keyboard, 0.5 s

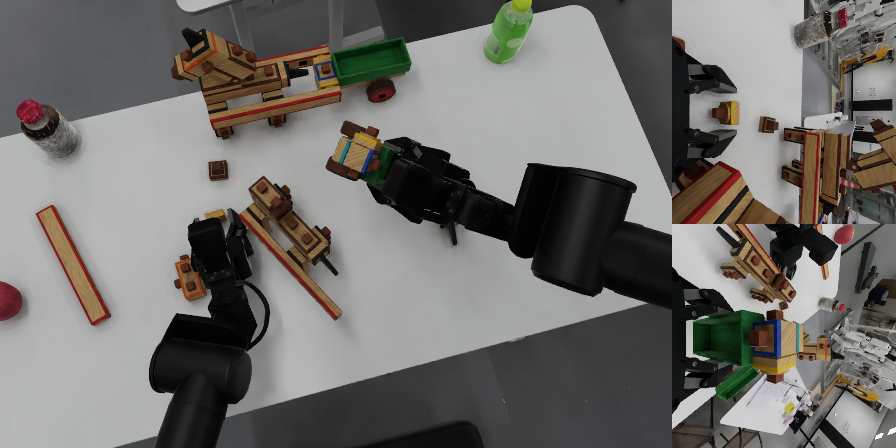R 69 821 320, -59 59 55, 38 -40 83, 52. L -204 1024 298, -26 50 83, 95 0 30, 50. Camera 1045, 0 96 28, 100 0 0

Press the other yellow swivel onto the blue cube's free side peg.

R> x41 L> d1 x50
